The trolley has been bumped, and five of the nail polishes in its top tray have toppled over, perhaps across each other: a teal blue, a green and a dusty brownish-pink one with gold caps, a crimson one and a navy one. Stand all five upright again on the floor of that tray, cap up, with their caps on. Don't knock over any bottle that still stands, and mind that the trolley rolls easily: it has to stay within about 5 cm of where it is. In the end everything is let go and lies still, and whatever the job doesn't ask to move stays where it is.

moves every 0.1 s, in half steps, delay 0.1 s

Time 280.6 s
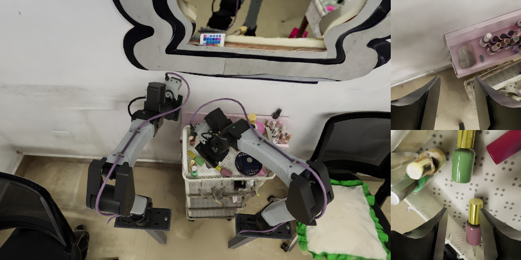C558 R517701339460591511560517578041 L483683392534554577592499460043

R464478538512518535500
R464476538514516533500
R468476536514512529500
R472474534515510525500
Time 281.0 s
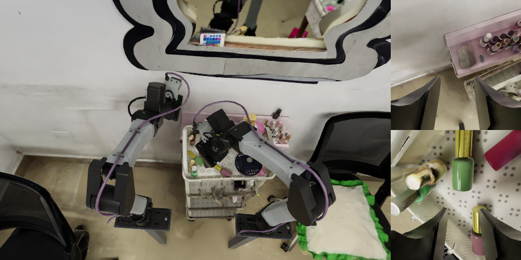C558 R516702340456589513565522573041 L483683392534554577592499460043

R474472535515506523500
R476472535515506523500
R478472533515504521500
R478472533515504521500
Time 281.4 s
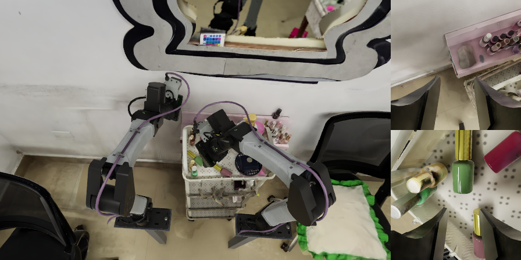C558 R515702341454588513565523572041 L483683392534554577592499460043

R478476529515504519500
R481480523513502515500
R485488519510500509500
R489492515508500504500
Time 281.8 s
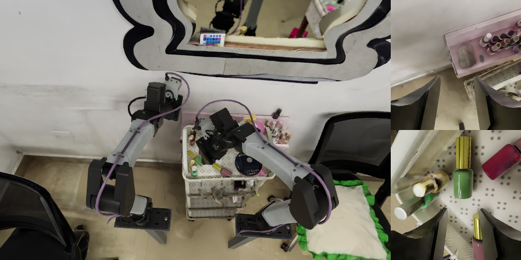C558 R513699343448584518565524572041 L483683392534554577592499460043

R495496510
R498500506
hold
hold
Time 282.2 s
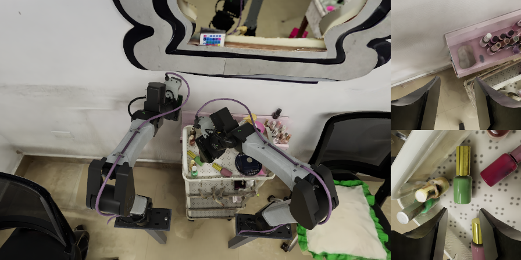C558 R512698344447582520564524573041 L483683392534554577592499460043

hold
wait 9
R502502496504502500500
R502502494510502503500
R500502492520504507500
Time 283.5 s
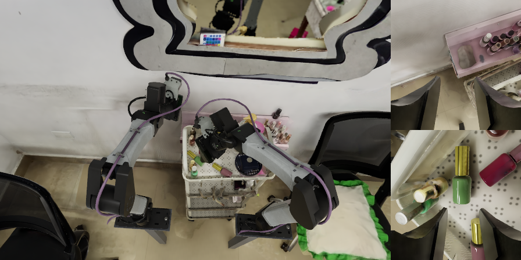C558 R513700343448583520565523572041 L483683392534554577592499460043

R494496496527506512500
R486496499533506514500
R480498507533506514500
R477508515529506512500
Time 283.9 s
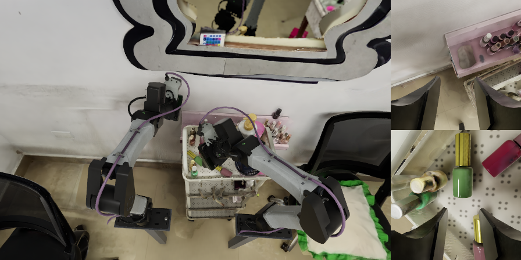C558 R514702340446579530566517573041 L483683392534554577592499460043

R475512521523504511500
R475512521519504509500
R475506521515504509500
R477502519513502509500
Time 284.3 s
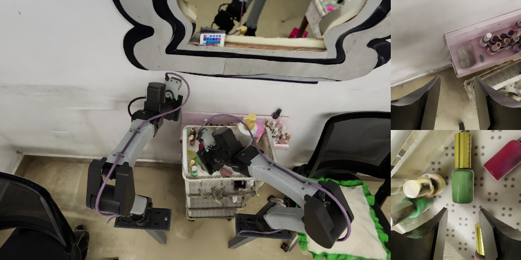C558 R513707340445575536567513573041 L483683392534554577592499460043

R479504519510502507500
R481508515508500504500
R481512511506500504500
R483516509
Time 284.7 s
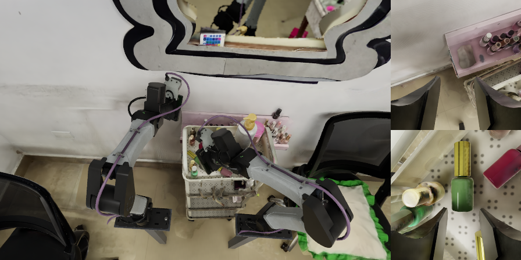C558 R511708342444573539567512573041 L483683392534554577592499460043

R486510507
R486504507
R486500507
R488500505
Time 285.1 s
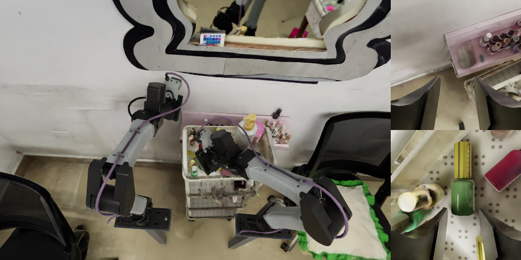C558 R511709342443572539567513573041 L483683392534554577592499460043

R490502505
R490502505
R492502504
R494500502
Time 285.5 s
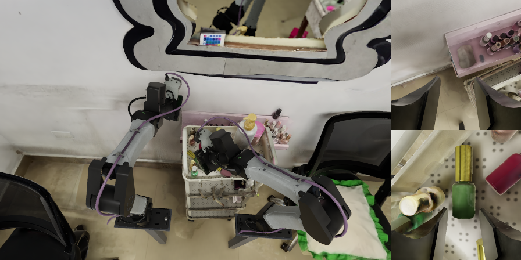C558 R510709342443572539566512574041 L483683392534554577592499460043

hold
hold
hold
hold
